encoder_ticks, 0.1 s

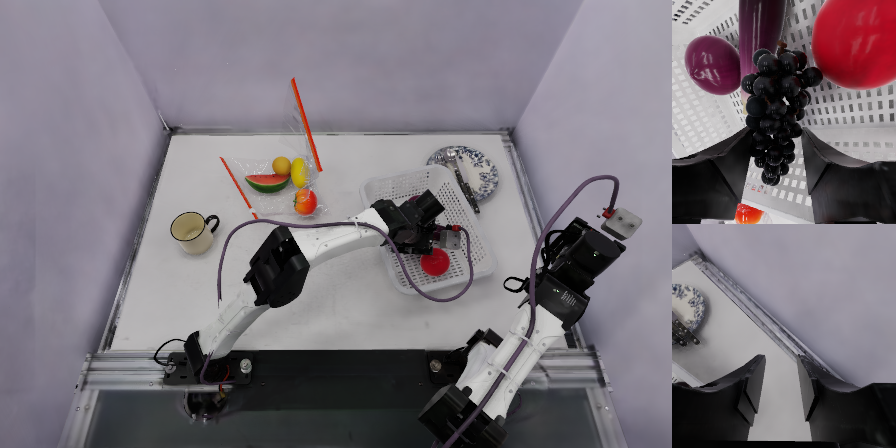R joints -45 37 42 -26 0 0, 189 -492 246, 66 -66 -35, -71 -71 0, 34. L joints -60 138 122 -42 -7 42, 320 -174 80, 37 -41 -84, -90 9 -44, 53. Camera -170 2 944, 52 1 -86, 0 -100 -1
1533,2468,2529,1753,2050,2052,34,1361,3614,3437,1575,1970,2523,53

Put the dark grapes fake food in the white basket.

1533,2468,2529,1753,2050,2052,34,1358,3582,3366,1717,1963,2473,11
